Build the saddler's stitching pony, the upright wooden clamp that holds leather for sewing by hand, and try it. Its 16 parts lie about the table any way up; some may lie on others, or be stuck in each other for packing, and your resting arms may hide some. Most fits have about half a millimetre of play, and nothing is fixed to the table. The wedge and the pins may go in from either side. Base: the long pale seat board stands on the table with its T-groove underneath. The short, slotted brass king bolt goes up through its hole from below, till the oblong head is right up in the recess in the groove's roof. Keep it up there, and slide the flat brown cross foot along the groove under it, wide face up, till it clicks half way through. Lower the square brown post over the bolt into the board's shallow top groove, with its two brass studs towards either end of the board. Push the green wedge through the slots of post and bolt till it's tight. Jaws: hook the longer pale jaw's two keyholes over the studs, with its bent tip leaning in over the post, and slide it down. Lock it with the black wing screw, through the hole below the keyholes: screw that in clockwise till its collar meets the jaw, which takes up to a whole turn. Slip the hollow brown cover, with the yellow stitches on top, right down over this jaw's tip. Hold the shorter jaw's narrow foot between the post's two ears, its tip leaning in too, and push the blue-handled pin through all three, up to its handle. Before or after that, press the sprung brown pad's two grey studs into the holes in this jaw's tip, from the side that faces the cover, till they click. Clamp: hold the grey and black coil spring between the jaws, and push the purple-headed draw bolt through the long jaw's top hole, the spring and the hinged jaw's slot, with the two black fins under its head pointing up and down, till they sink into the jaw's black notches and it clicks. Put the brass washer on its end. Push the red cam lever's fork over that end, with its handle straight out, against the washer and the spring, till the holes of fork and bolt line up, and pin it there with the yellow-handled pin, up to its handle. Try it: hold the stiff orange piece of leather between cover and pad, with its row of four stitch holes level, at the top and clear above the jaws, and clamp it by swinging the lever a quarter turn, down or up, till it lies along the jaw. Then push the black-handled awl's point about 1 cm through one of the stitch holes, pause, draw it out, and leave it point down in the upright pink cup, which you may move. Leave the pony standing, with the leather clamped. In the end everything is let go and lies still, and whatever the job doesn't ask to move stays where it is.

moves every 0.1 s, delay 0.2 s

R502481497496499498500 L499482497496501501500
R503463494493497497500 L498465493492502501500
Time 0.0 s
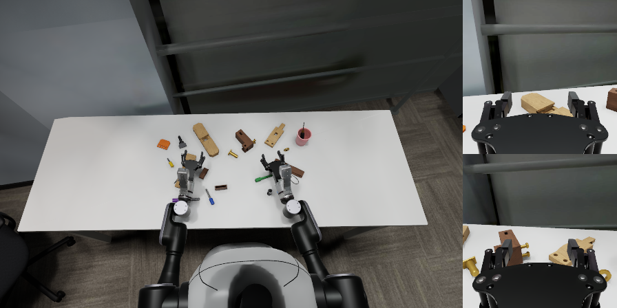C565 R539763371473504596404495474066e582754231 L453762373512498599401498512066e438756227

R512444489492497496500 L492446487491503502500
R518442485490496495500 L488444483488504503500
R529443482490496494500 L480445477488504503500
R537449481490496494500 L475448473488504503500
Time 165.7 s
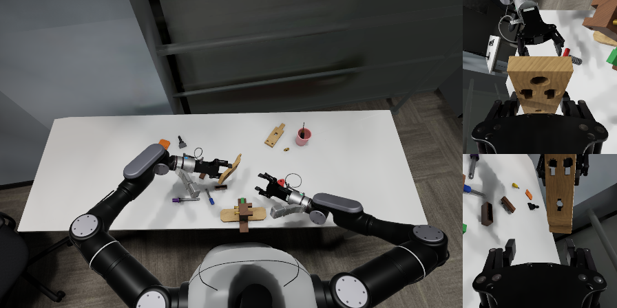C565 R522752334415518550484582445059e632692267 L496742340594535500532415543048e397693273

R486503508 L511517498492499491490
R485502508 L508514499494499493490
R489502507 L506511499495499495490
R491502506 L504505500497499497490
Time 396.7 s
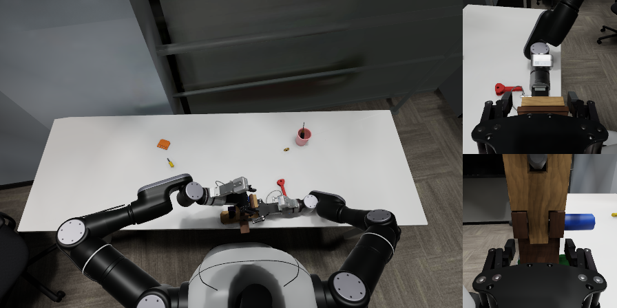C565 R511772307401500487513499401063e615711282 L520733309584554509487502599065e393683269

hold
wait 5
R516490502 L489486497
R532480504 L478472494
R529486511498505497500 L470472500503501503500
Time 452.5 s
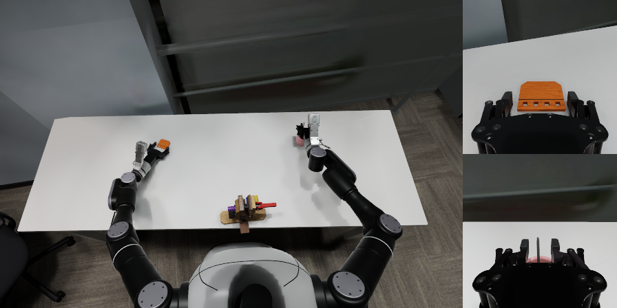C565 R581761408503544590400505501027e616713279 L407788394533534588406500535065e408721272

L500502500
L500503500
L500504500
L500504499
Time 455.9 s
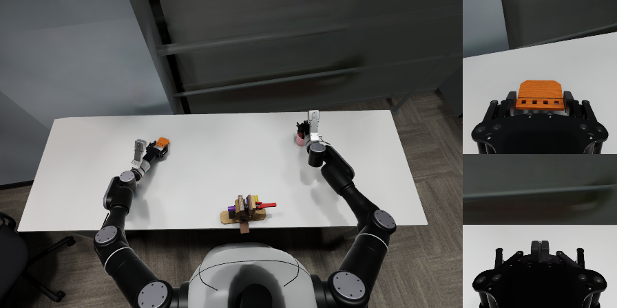C565 R582755413505545589400506502003e614711283 L408776392535533588408494538056e399714266

R492447495498497500497 L508469492512511512490
R492463491493494497497 L510470491512511512490
R489476489489491496497e503487503 L511469490512511511490
R487484486487490496497e501488504 L512469489513511511490
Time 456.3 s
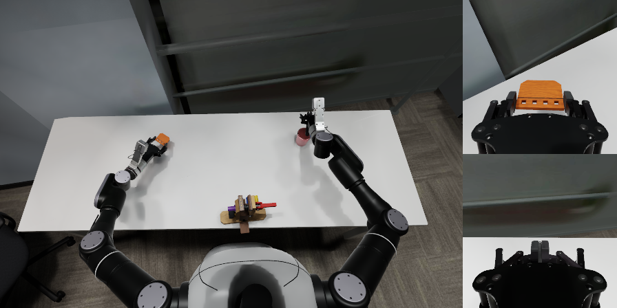C565 R580740410502551586400508498003e617705283 L412766389543527586417474549056e394709262

R485486483487490496497 L513470488514510511490
R481489479487489496497 L515472486513510510490
R480494476487489495497 L516473486513511510490
R479500473487490495497 L516474485514511510490e494498489
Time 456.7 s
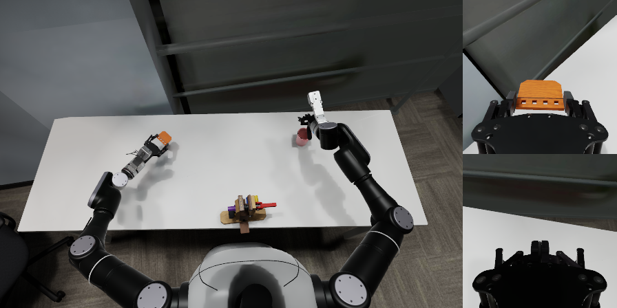C565 R575737402495568573403513481003e618700284 L418755384552519583431452554056e390705258

R477503472487489495497 L516474485514510509490e495499489
R484501484492493497497e500484504 L509484491509506504490
R484503484493494498497e500482505 L509486491508506504490
R485508478490493496497 L514483488511508507490
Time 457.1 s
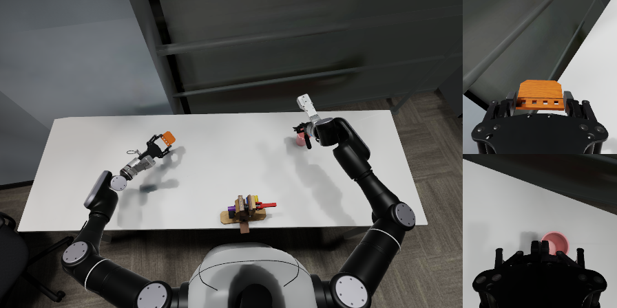C565 R568740391491581558408514465003e617695287 L425746378562512578447434553056e388703254

R486507482492493497497 L511484490509506506490
R484509483492493497497 L511484490509506505490
R484515477490492496497e495475507 L514482487511508506490
R484513481491493497497 L513484490509507505490
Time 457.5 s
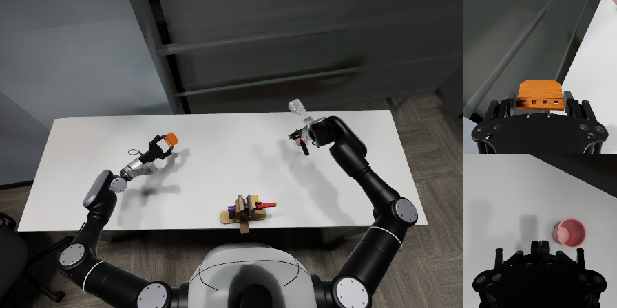C565 R563745382490589545412513454003e616689289 L430740373569509572459423548056e387702253

R488513483492493496497 L512485490509507505490
R484519480490492496497 L515484487511508506490
R487519482491493496497 L513485489510507505490
R489520484491493496497 L513485488510507504490
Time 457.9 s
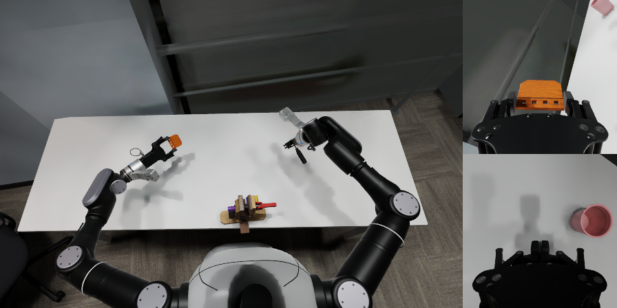C565 R558751374491594533417511445003e613683291 L436736369575506566470415542056e386701252

R489525483490492496497 L514485487511508505490
R490523485491493496497 L514487487509507505490
R491525486491493496497e478490513 L514487487509507505490
R491529487490492495497 L516486485511509506490
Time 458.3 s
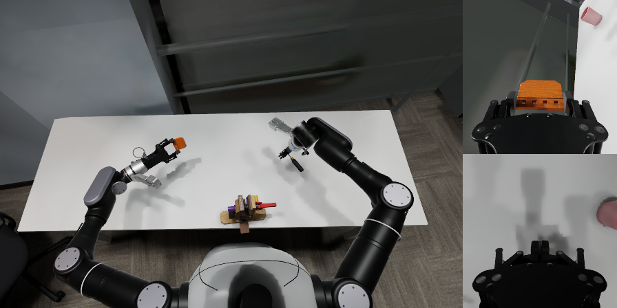C565 R554761367493598519424507436003e606678296 L441731364581504559480408533056e386701251

R493525490491493495497 L514487488510508505490
R494527491492495497497 L514488488509507504490
R494532490492494497497e471499513 L517487485510508505490
R494530491493495497497e470497512 L515489486509508505490
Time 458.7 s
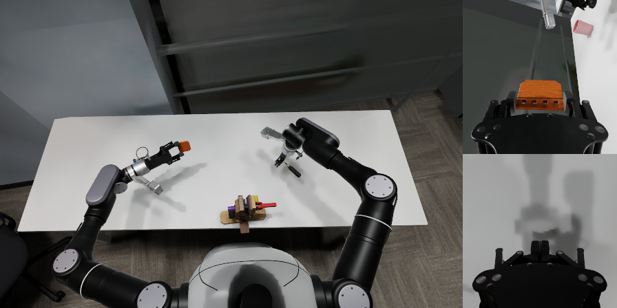C565 R551771362498600506430502428003e597677300 L447727359586503550491403521055e386700250

R499529496497497497497 L516488484511509506490
R500532500 L520486481513511507490
R499523497 L524485479514513507490
R498508498 L523486480514512508490
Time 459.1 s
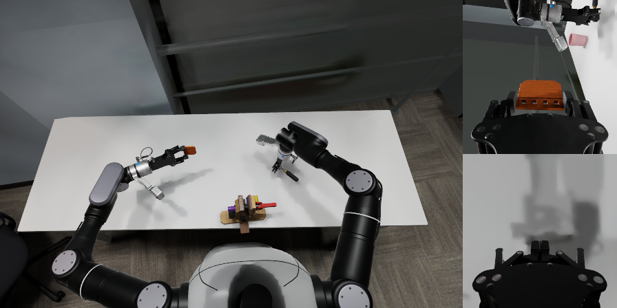C565 R550784360500600499434500425003e590678303 L455723352592505539503400506055e385700250

R497500501e493492502 L524486479514512508490
R497500501e492491502 L524486479514513508490
R500498502 L524487479513513508490
R499499501 L524487479513513508490
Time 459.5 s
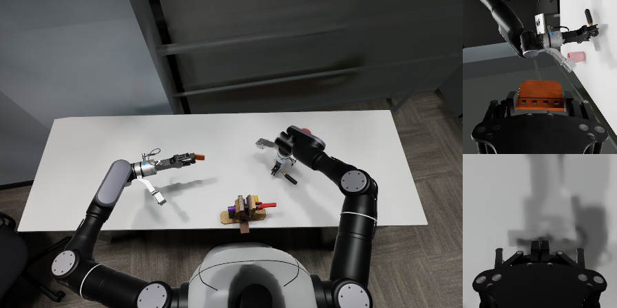C565 R550787359501600499434500425003e588680304 L464720343597512523516402485055e386700251

R498500499 L523489479513513509490
L524489479513513509490
L524489480513512509490
L523490480513512509490e502487509
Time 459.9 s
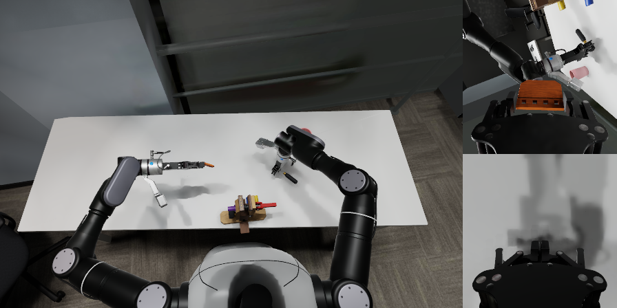C565 R550786360500600499434500425003e587679304 L474716335597522509524410465055e386698253

L522492480513513509490e502485511
L522494480513513510490
L522494481513513511490
L522494480513513511490
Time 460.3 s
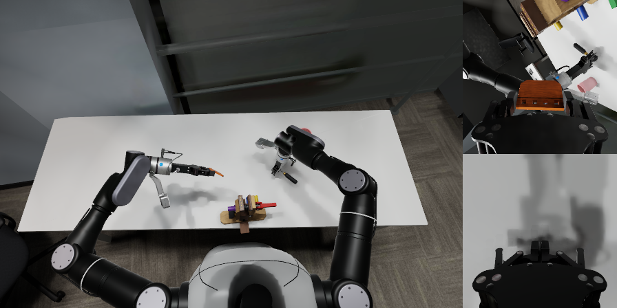C565 R550786360500600499434500425003e587679304 L483714326593538496529423443055e388694258

L521493481513512511490
Re496497501 L520495481512512511490e506479513
Re496497501 L519496483512512512490e506475514
L518498484513511513490
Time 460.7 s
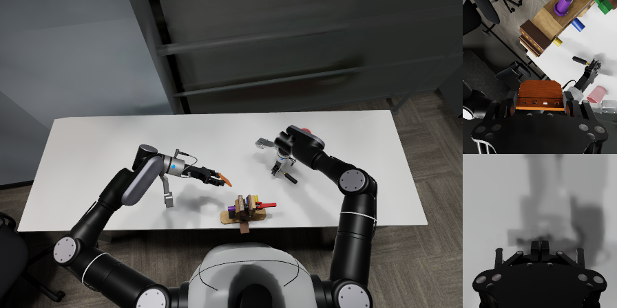C565 R549786359500600499434499425003e587678304 L492713319584554489529439426055e390690263

L518498484513511513490
L517500484512511513490
L516500486512511513490e512470514
L515501486512511513490e513465513
